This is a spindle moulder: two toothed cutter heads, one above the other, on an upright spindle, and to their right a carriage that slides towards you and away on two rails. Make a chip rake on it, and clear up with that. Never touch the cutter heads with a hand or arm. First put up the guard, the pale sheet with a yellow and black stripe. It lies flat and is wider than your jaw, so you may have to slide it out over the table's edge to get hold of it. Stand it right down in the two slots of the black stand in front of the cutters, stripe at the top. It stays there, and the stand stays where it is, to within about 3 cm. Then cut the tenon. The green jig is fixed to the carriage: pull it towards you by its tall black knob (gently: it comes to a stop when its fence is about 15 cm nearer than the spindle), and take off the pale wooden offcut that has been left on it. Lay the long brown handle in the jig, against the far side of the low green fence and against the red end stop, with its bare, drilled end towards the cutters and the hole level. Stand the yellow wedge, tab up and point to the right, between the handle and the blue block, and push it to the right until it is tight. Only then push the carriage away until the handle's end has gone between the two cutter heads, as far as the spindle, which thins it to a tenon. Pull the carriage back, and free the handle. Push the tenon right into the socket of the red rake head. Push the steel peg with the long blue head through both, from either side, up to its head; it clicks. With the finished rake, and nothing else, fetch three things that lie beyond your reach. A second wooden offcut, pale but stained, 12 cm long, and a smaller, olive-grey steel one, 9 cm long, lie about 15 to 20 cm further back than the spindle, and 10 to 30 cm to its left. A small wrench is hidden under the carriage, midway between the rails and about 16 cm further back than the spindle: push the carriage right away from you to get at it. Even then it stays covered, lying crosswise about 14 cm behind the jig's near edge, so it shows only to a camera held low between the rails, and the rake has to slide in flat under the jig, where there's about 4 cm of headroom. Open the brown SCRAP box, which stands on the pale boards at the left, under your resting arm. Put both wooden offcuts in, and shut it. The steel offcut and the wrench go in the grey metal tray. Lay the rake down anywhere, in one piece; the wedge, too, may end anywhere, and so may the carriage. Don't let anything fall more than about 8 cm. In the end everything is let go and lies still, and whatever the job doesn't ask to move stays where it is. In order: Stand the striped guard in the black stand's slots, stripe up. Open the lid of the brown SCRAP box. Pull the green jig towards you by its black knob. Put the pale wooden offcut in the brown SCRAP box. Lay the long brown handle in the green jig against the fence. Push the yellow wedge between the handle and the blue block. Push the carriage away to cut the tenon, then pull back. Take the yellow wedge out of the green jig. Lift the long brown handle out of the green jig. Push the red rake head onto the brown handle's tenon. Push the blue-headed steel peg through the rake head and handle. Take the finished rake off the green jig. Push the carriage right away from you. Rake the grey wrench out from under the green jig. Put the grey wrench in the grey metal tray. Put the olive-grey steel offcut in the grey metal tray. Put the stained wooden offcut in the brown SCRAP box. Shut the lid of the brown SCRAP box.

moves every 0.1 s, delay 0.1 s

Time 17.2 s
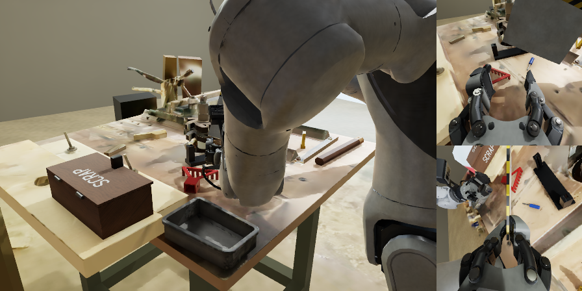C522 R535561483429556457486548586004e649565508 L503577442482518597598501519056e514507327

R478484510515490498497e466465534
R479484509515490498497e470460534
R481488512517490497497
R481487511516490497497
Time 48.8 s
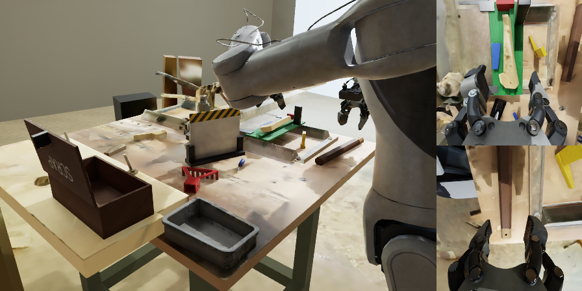C522 R614589516475594478431499573061e685475517 L549571526538581544576500434070e514528421

R506529494 L515530518
R505526496 L511529512499499500500
R503523497 L507527507
R500521499 L503526502
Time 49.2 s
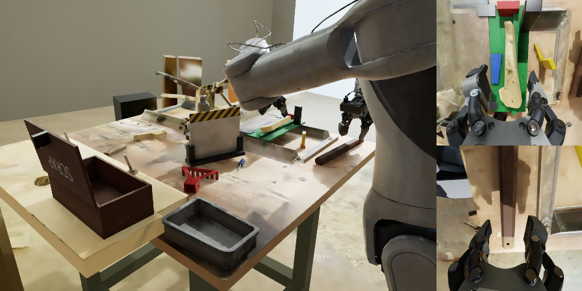C522 R616599515475594477431500573061e686482520 L553582532536582545577501436066e520530425

R500520499 L501524499
R500512499499501500460 L500515498500499499460
R500504499499501500460 L500506498500499499460
R500500501500501500460 L499502499500500500460
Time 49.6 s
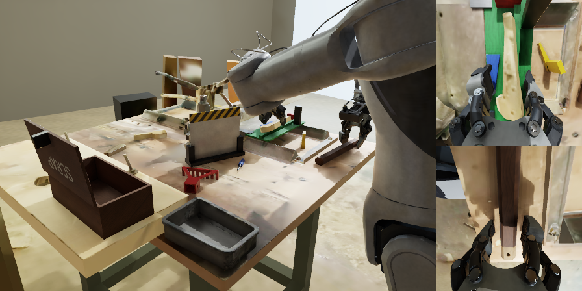C522 R616604514475594477432500573032e687488522 L554587532537581545577501436044e521532425

R500500501500501500469 L499503498499500500460
R500500501500501500469e504504499 L498507497498500500467
R500500501500500500469e504504499 L497508496498499501471
L497508496498499501471
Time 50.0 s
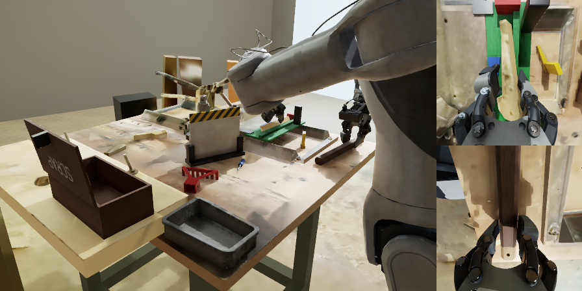C522 R616604514475594477432500573032e687488522 L554586533537581546577501436029e521532426

L497509496498500501472
R498485502 L499496493498500501474
R497470503 L502482491498499501474
R496463506 L503472492499499500482
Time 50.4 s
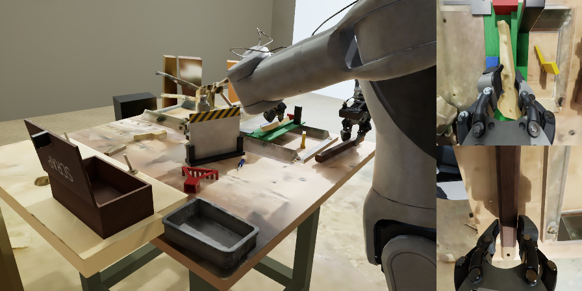C522 R615599514475594476432501573032e687484520 L555583530536582544577500436000e520532425

R496463506 L505466495e495497497
R498477504 L503479497e498500498
R500492503 L501493499
L499502498
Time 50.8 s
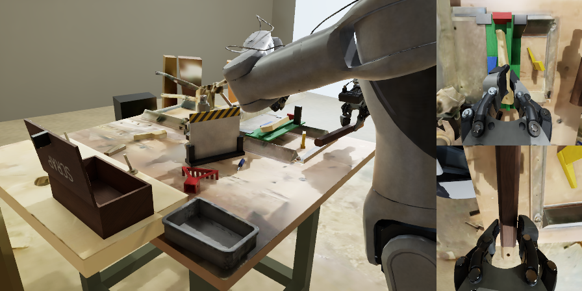C522 R615590516475594477432500573032e686476517 L557574529537582545577501436000e519530424

L499502499
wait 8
L496504500495499500540
L493508500490498501540
L494507502489498501535
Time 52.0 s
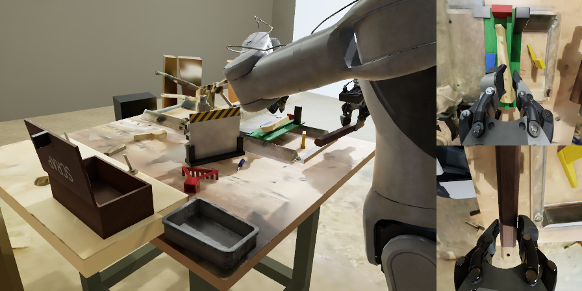C522 R615589516475594477432500573032e686475517 L555577529536585539578495438030e521529427

L495507502489498500515
L494509502490498501500
L494511502491498501500
L498513502495499500500
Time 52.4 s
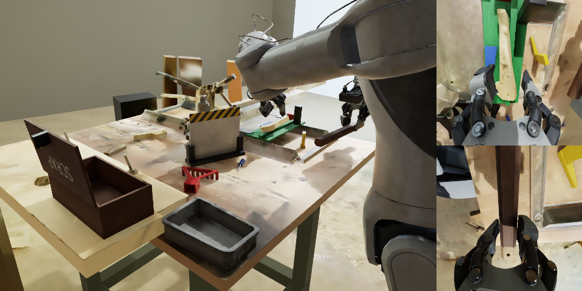C522 R615589516475594477432500573032e686475517 L552581529535590526580486441044e526525433

L500515502e504495504
L500515501e501497501
L497514499
L499512500
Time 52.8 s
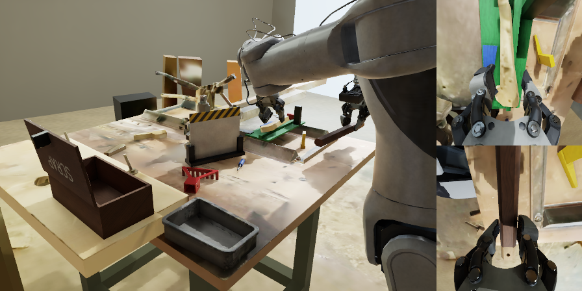C522 R615589516475594477432500573032e686475517 L552586529535590526580486442044e528524435

L502513500
L502511498
L502510496
L503510495498501501460
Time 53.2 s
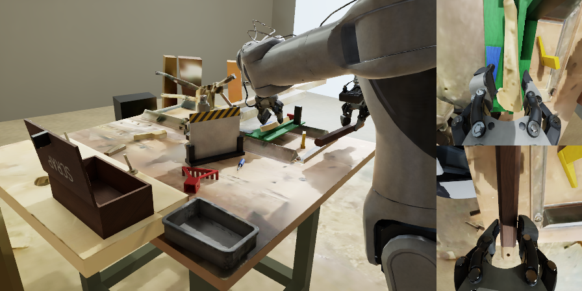C522 R615589516475594477432500573032e686475517 L552587531535590527580487442045e529524435

L503509495498501501460
L502510495498501501461
L502510495498501501461
L502510495498500501461
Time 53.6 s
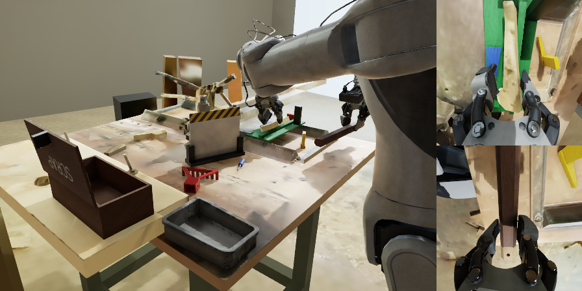C522 R615589516475594477432500573032e686475517 L552587531535590528580487441039e529524435

L502503495
L502496495
L503488494501500502466
L501482494504498504479
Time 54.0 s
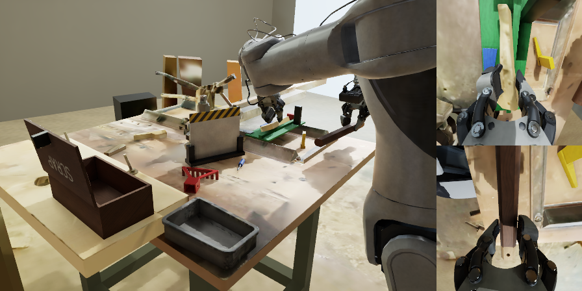C522 R615589516475594477432500573032e686475517 L554584530534590527580488442003e526524433

L503475493508498505500
L509469494512498506500e472494479
L507480496508500504500e483494487
L502494497502502502500
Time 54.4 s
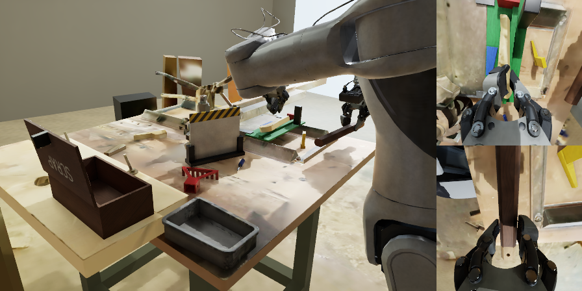C522 R615589516475594477432500573032e686475517 L555575527527588539583499444000e519524427

hold
hold
hold
L492503496497500500540
L484507491494500499540
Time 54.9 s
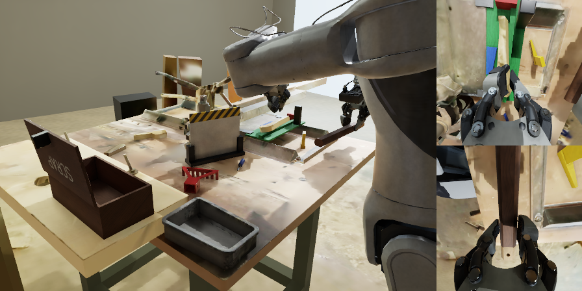C522 R615589516475594477432500573032e686475517 L554575526528589537582498443010e518523427

L479508491493500499540
L479507491493500498538
L482507493494499498525
L485509494495500499512
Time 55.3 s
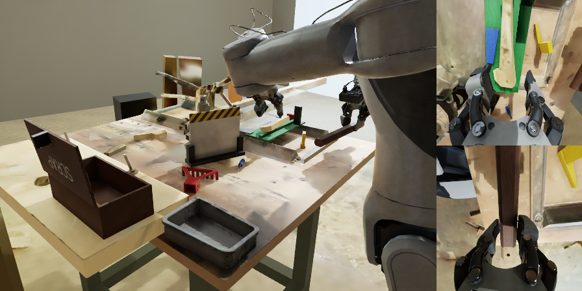C522 R615589516475594477432500573032e686475517 L546579522530591528582490444066e518522427

L492513496497500499500e500495502
L497516499e500497502
L497513499
L498511500
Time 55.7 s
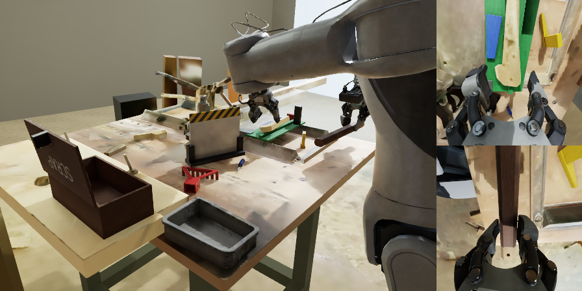C522 R615589516475594477432500573032e686475517 L544585521531592525582488444067e518522427

L500510500
L501510500
L502506500
L502505500
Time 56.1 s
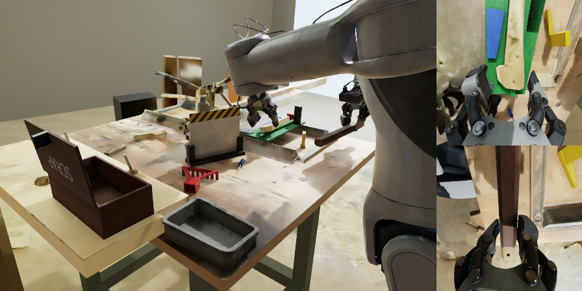C522 R615589516475594477432500573032e686475517 L543588521530592525582488444067e518523427

L502506500
L502507500
L502507500e502498502
L502506500e501497503
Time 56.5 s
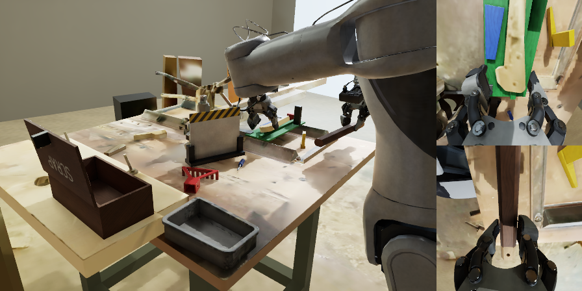C522 R615589516475594477432500573032e686475517 L544590521531592525582488444067e518524427

L500502500
hold
L500499501500500500460
L500499501500500500460
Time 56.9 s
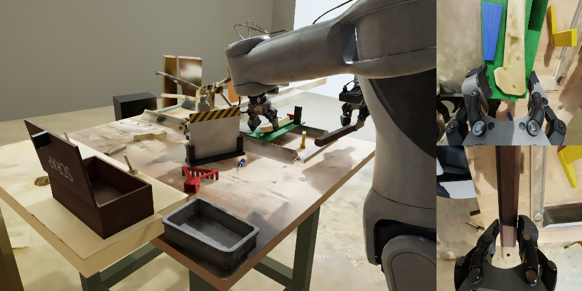C522 R615589516475594477432500573032e686475517 L543591521531592525582488444056e518523427

L501499501500501501460
L501499501500501501460
L501499501500500500460
hold
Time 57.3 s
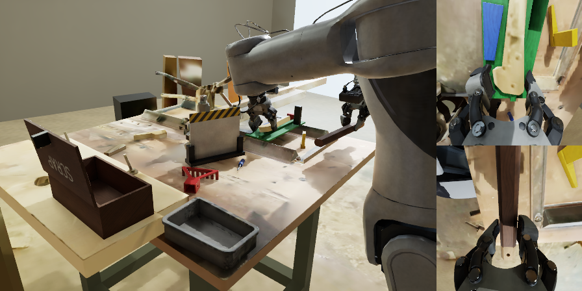C522 R615589516475594477432500573032e686475517 L543591521530592525582488444056e518522427

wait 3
L502489501
L503479500501501500490
L510463494509500504490
L516454486515499507490
L514469488510502504490
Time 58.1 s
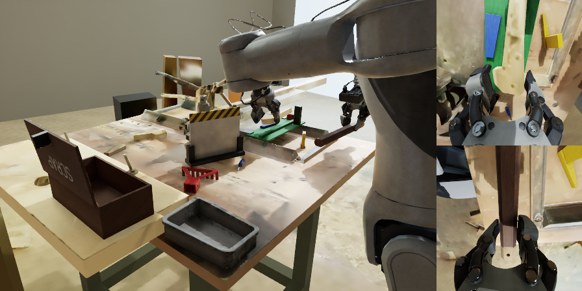C522 R615589516475594477432500573032e686475517 L547579518525590534583498445056e513520423

L506490496503502501490
L503500499
hold
hold
